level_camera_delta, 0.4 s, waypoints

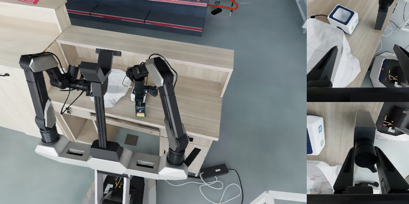R -81 975 822, -1 100 -1, -2 -1 -100, 30. L -313 904 861, 86 47 17, 20 0 -98, 93. Camera 1112, 0 77 64, 100 0 0

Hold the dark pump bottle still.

R521452500499503514470 L575522489500517496496
